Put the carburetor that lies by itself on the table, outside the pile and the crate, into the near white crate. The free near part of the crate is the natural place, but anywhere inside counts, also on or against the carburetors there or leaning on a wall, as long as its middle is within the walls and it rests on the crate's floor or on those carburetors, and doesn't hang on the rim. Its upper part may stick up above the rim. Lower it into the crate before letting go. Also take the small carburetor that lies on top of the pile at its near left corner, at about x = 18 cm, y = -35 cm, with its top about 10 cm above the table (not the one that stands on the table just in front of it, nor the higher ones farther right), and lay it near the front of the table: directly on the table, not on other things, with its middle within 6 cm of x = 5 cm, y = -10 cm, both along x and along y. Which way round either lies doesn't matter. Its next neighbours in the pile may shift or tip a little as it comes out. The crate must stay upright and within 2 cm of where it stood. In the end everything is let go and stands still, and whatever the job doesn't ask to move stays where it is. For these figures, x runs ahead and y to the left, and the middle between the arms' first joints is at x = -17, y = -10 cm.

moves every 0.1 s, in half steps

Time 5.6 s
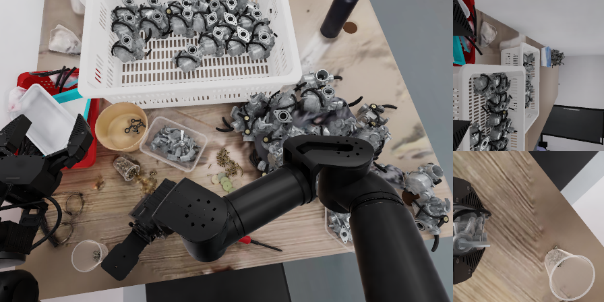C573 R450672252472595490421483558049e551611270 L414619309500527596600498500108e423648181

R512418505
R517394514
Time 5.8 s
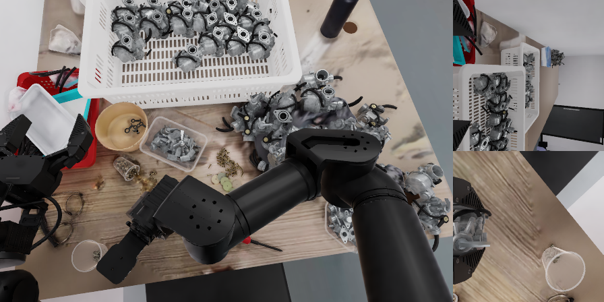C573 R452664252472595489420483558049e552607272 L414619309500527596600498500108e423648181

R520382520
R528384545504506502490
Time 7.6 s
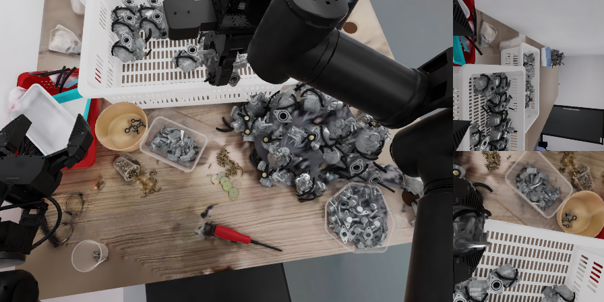C573 R492628340472596510477483596049e572581278 L414619309500527596600498500108e423648181

R515498624500526500490
R511520616500524500490
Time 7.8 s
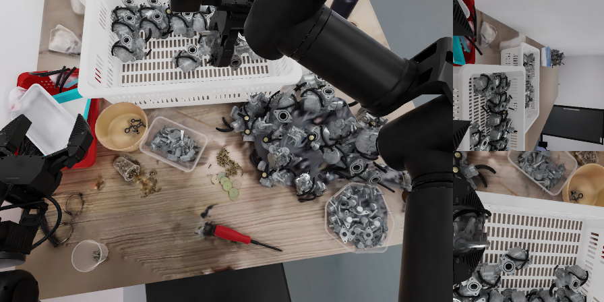C573 R493629352473596512485483597049e566580280 L414619309500527596600498500108e423648181

R512544608502526500490
R508582565500516500490
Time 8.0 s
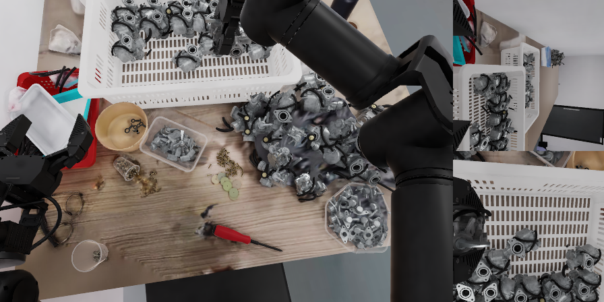C573 R495634362474595516493482598049e560581281 L414619309500527596600498500108e423648181

R501608532
R497626508
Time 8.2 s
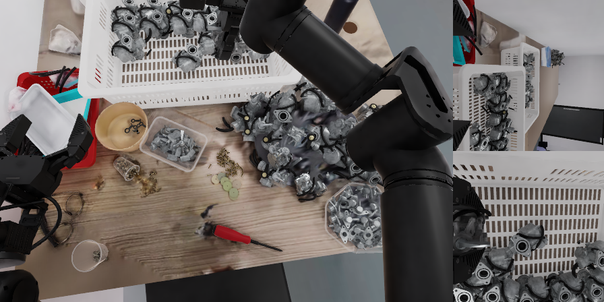C573 R495646365475595516495482598049e557585280 L414619309500527596600498500108e423648181

R496626498
R497608494
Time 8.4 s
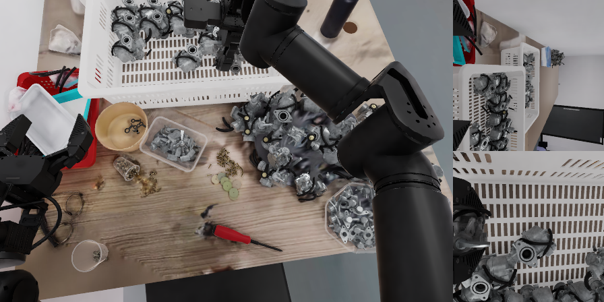C573 R495658365475596516495482598049e556590279 L414619309500527596600498500108e423648181

R496592496
R494568497
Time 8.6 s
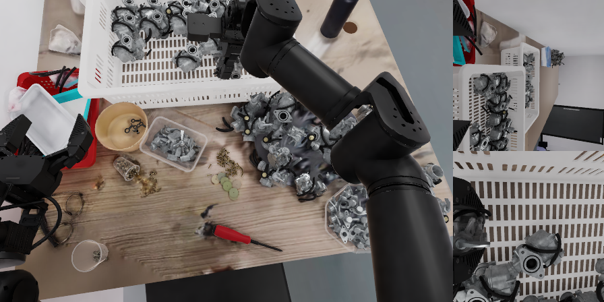C573 R496666365475596515495483598049e554594278 L414619309500527596600498500108e423648181

R494554495
R494540499
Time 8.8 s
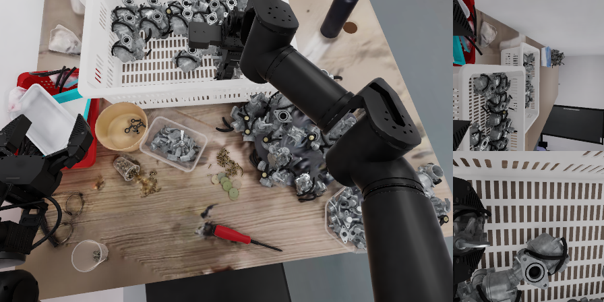C573 R495670365475596515495483598049e553595278 L414619309500527596600498500108e423648181

R494534499
R494518499
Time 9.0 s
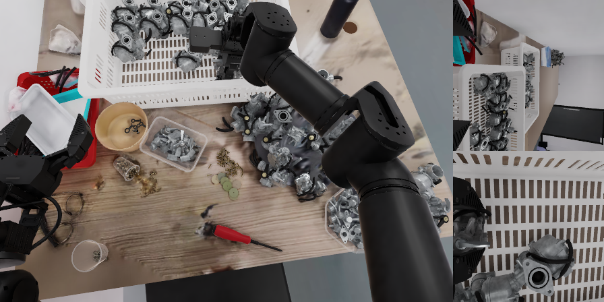C573 R496674365475596515495483598049e552597278 L414619309500527596600498500108e423648181

R494506499
R494500499
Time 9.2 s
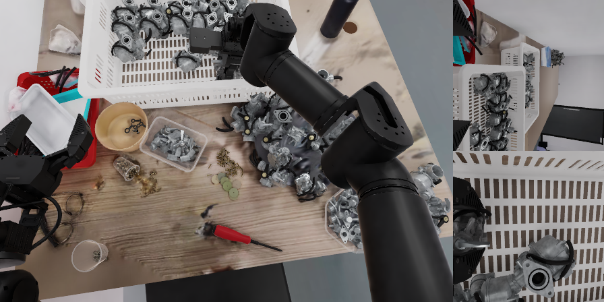C573 R495675365475596515495483598049e551597277 L414619309500527596600498500108e423648181

R494500499
R494500499
R494500499
